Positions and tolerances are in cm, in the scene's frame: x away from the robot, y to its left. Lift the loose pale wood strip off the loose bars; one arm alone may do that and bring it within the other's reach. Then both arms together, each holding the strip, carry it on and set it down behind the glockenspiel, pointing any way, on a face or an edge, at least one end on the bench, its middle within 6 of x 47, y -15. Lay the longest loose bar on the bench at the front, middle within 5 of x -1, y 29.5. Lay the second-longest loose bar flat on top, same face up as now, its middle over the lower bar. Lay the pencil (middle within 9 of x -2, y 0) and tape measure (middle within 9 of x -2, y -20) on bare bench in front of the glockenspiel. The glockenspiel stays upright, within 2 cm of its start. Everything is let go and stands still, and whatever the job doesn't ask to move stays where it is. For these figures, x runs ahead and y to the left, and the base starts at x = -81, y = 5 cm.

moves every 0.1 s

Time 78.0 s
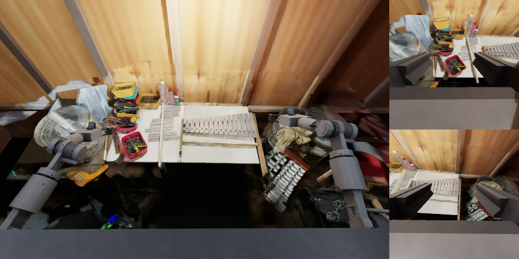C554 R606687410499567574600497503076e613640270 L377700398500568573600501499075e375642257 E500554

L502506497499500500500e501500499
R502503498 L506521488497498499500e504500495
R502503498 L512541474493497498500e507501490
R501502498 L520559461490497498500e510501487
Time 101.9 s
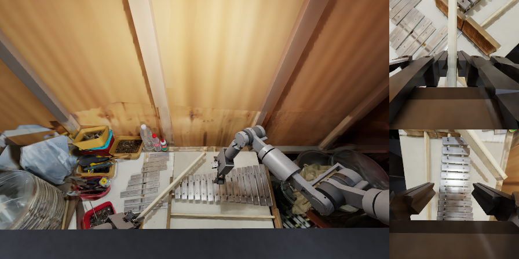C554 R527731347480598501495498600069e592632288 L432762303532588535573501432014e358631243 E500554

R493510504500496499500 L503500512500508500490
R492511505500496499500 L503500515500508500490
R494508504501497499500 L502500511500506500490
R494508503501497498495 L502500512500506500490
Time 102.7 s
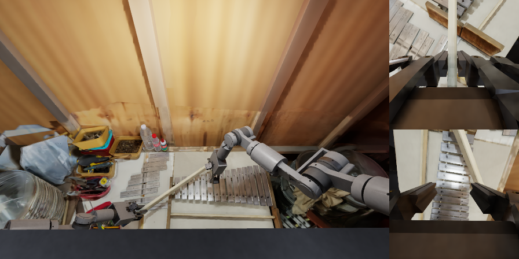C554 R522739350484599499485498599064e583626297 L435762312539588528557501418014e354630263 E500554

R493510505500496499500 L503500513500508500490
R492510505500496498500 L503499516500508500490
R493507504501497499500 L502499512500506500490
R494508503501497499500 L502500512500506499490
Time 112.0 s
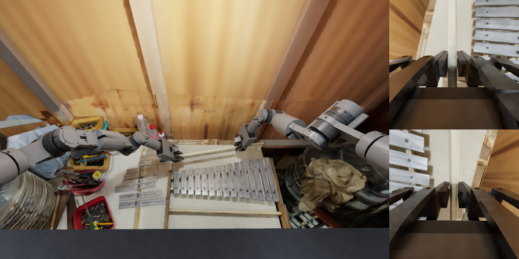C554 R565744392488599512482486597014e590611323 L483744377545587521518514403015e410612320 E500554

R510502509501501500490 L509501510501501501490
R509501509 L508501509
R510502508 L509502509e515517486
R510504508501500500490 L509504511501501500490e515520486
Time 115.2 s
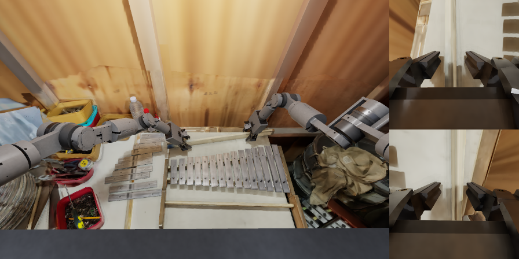C554 R574729406488598516485483597049e606612326 L491729393545586523515518403048e420606321 E500554

hold
hold
R500488501 L500489500
R500476502 L500479501
R502474501499499499500 L505458507
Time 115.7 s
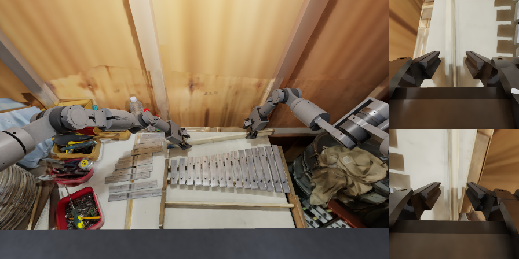C554 R573722406487598515485483597049e609612326 L491723392545587522515517403048e415594330 E500554

R502476499497499499500 L499456504
R501477498494500499500 L495454500
R500477497493500499500e487485513 L491456494
R499486499496500499500 L492468495
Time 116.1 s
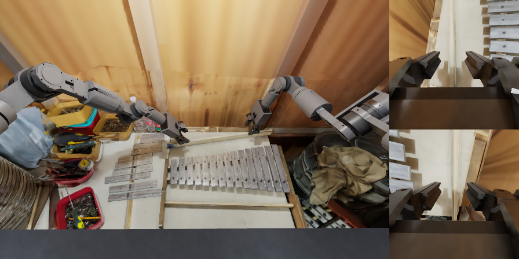C554 R573713406489599508484490598049e609608330 L488706390545586522515517403048e407574341 E500554

R499496499 L495480499
R500501499 L497486497
L496487496
L495487497
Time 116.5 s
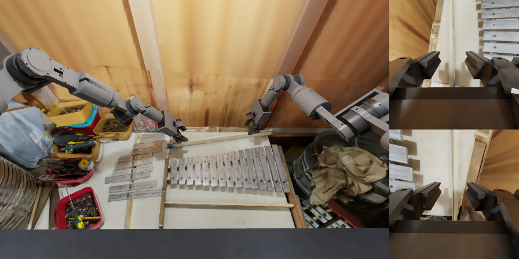C554 R573712405489599507484491598049e608607330 L486700387545587522515517403048e404566343 E500554

L496487498
L498491498
L497491498
L496489497
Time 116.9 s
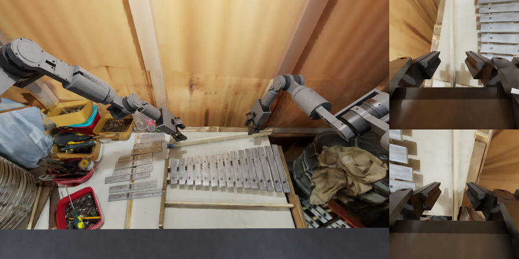C554 R573712405489599507484491598049e608607330 L485696386545586522515517403048e402561344 E500554

L496487496
L496487497
L496488497
L497489497
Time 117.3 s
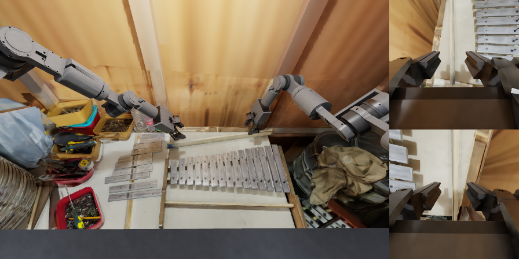C554 R573712405489599507484491598049e608607330 L484690384545586522515517403048e399556345 E500554

L497490498
L497491498
L497493498
L498494499
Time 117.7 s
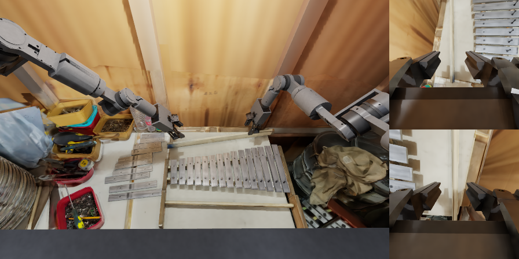C554 R573712405489599507484491598049e608607330 L483687383545586522515517403048e398552346 E500554

L498494499
L498494499
L498495499
L498496498
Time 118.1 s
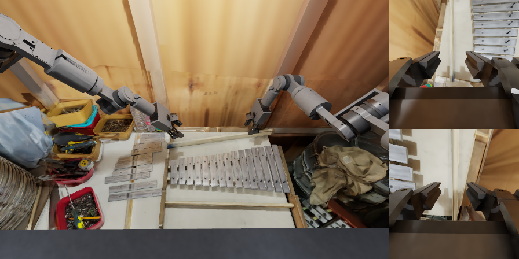C554 R573712405489599507484491598049e608607330 L482685382545586523515517403048e397550346 E500554

Re495502498 L498496499
Re495502498 L499496499
L499497499
L499497500
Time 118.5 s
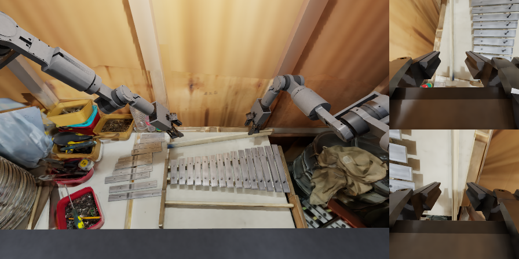C554 R573713405490599508484491598049e607608330 L482683382545586523515517403048e396548346 E500554

L499497500
L499497499
L498498499
L498497500
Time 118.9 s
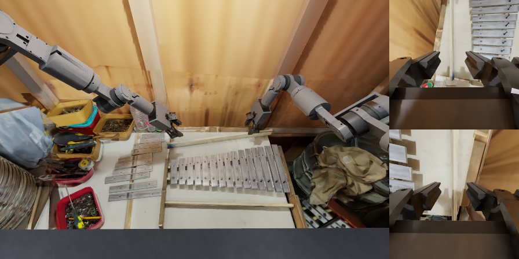C554 R573712406489599508484491598049e607608330 L481682382545586523515517403048e396547346 E500554

L499497499
L499497499
L499498499
L499498500
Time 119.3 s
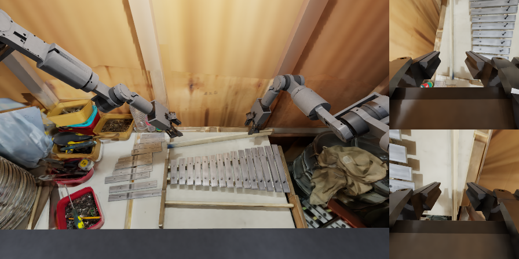C554 R573712406489599508484491598049e607608330 L481681381545586523515517403048e396546346 E500554

L499498500
hold
hold
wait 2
L491516485498500503500e504504500
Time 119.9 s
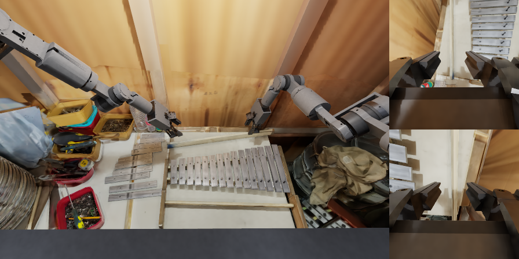C554 R573712406489599508484491598049e607608330 L480681381544587523515518403048e396546346 E500554

L467551446494499510500e513515500
L434583401489499518500e521529499
L452556430492500513500e514521499
L438551420492500516500e516525497
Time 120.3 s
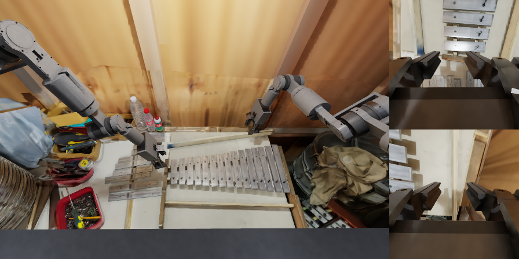C554 R574712405489599508484491598049e607608330 L459706350526596512514509401048e402554345 E500554

L406557389490499523500e522534494
L434536420492500515500e515524496
L446518444495501512500e511518496
L449513450496501511500e510516496
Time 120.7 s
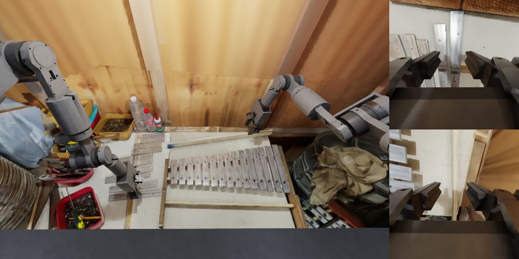C554 R573712405489599508484491598049e607608330 L431719318503600502513502401048e408563344 E500554

L472507469497500506500e506510497
L495501494
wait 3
L501502500
L501503501
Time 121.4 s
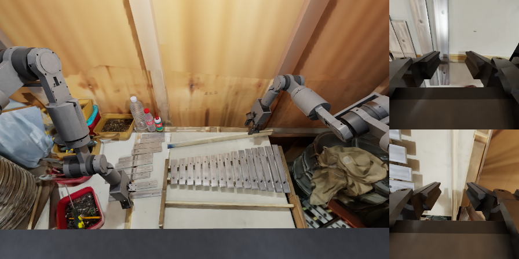C554 R573712405489599508484491598049e607608330 L426721313500600500513500401048e409565343 E500554

L501504501
L500504500
L500503500
L500502500
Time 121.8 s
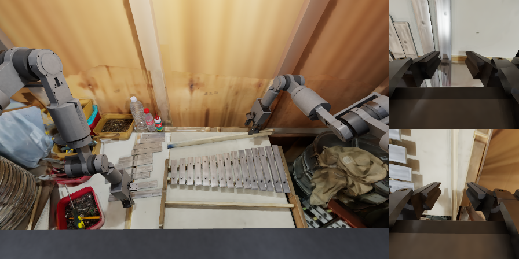C554 R573712405489599508484491598049e607608330 L427722314500600501513501401048e410566343 E500554

L501503501
L501504501
L500504500
L500503500
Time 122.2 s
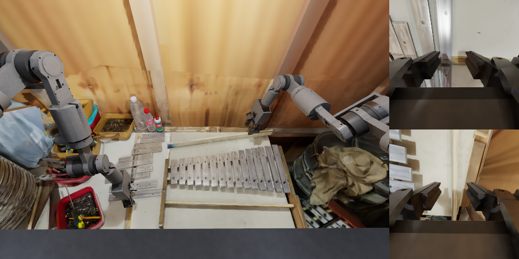C554 R573712405489599508484491598049e607608330 L427723314500600501513501401048e410567343 E500554

L501503500
L501503500
L500503500
L500503501
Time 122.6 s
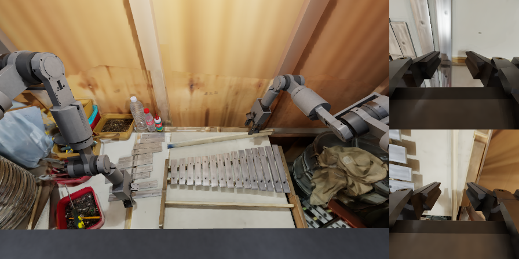C554 R573712405489599508484491598049e607608330 L427724315500600501513501401048e410568342 E500554

L501503501
L501504500
L500504500
L500503500
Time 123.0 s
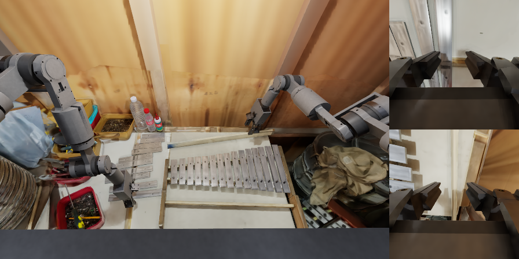C554 R573712405489599508484491598049e607608330 L428726315500600501513501401048e410569342 E500554

L501503501
L501503500
L500503500
L500504500
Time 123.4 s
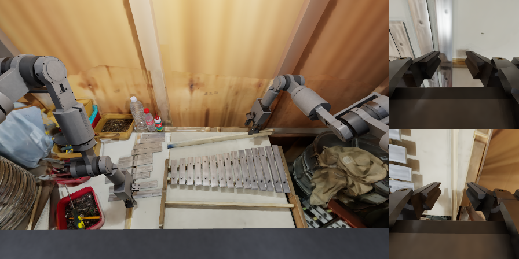C554 R573712405489599508484491598049e607608330 L428727315500600501513501401048e411570342 E500554

L501504501e506502498
L501503500e506501499
L500503500
L500503501
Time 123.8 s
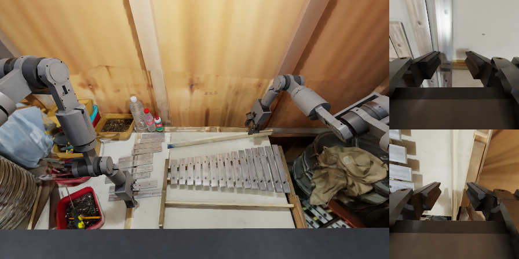C554 R573712405489599508484491598049e607608330 L428728315500600501513501401048e412571341 E500554

L500503500
L500504500
L500504500
L500503500
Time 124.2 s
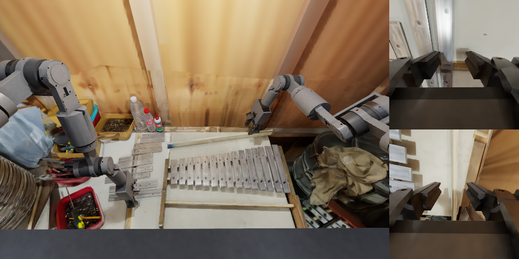C554 R573712405489599508484491598049e607608330 L428729316500600501513501401048e412572341 E500554

L500503500
L500503500
L500503500
L500504499
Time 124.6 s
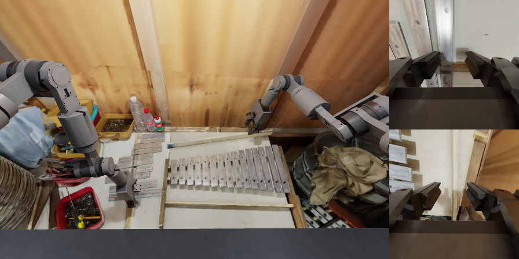C554 R573712405489599508484491598049e607608330 L429730316500600501513501401048e412573341 E500554

L500504499
L500503500
L500503500
L499503500
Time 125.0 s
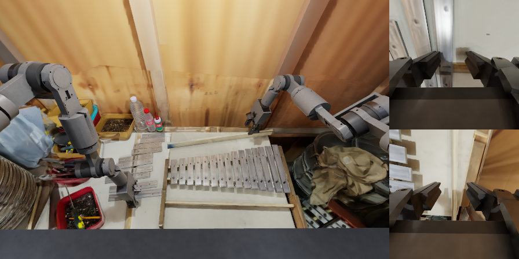C554 R573712405489599508484491598049e607608330 L429731316500600501513501401048e412574340 E500554

L499504499
L500503499
L500502500
L500502500
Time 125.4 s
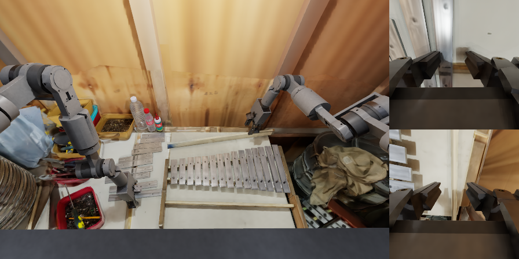C554 R573712405489599508484491598049e607608330 L428733316500600501513501401048e412575340 E500554

L500503500
L500503499
L500502499
L500502500
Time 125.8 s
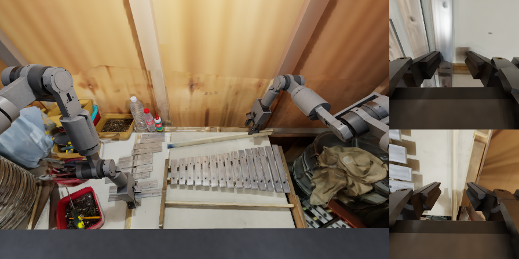C554 R573712405489599508484491598049e607608330 L428734316500600501513501401048e412575340 E500554

L500503500
L500503500
L500502500
L500500500
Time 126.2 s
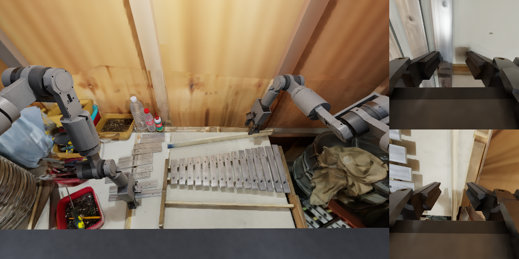C554 R573712405489599508484491598049e607608330 L428734316500600501513501401051e412576340 E500554

hold
L500499500
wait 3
L500500500
L500500498
L499500497
L499500497
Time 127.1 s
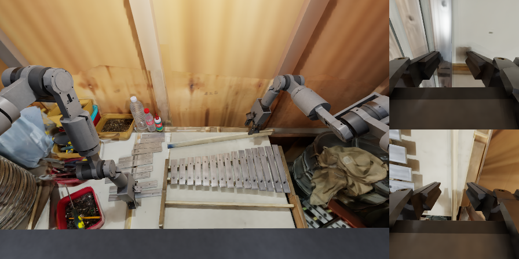C554 R573712405489599508484491598049e607608330 L428734315500600501513501401051e412576340 E500554

L499502497
L499504496
L500503497
L499499496
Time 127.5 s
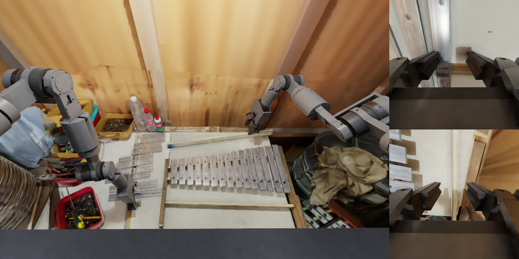C554 R573712405489599508484491598049e607608330 L428734315500600502513502401052e412577340 E500554

L499497495
L500498496
L500499497
L499502498
